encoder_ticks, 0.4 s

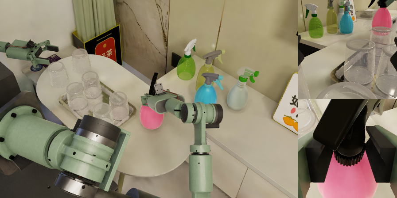R joints 121 -53 -94 -112 77 74 -17, 452 -191 178, 37 73 -58, 89 -45 1, 29. L joints 106 76 -96 -110 -114 46 88, 357 288 153, 49 -87 0, -87 -49 -1, 74. Camera -176 -764 1044, 50 47 -72, 69 -73 0
3422,1444,979,777,2925,2896,1858,29,3259,2918,956,797,756,2577,3046,74

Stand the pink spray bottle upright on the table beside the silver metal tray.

3320,1474,998,790,3026,2862,1709,18,3262,2916,962,792,763,2569,3040,75
